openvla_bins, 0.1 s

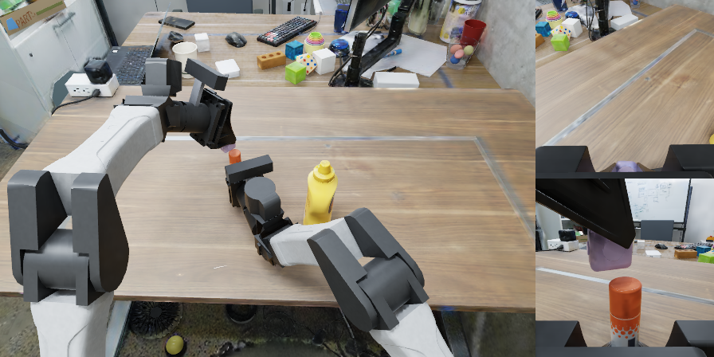R -74 -1 842, -37 -66 65, 93 -27 25, 24. L -88 -88 761, 64 -9 77, 69 51 -51, 20. Camera 638, -1 -68 -73

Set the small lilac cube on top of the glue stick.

128 128 128 128 128 128 0 128 128 128 128 129 128 23
